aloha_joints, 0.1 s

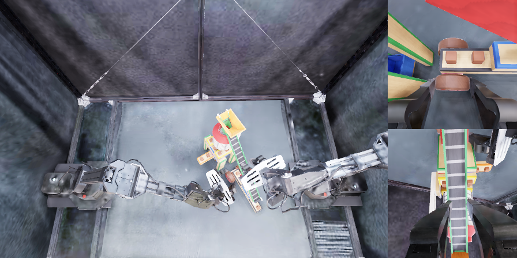R joints 15 -19 22 -32 78 -100, 28 -153 246, 46 27 -85, -51 86 0, 19. L joints -10 41 -8 54 47 109, 29 -118 28, 53 -44 -72, -81 -51 -29, 51. Camera -188 18 1056, 40 2 -92, 0 -100 -2
[-0.171, 0.709, -0.138, 0.946, 0.823, 1.898, 0.86, 0.270, -0.324, 0.392, -0.556, 1.359, -1.738, 0.31]

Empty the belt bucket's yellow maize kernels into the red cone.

[-0.171, 0.709, -0.138, 0.946, 0.823, 1.898, 1.00, 0.269, -0.324, 0.392, -0.556, 1.359, -1.738, 0.34]
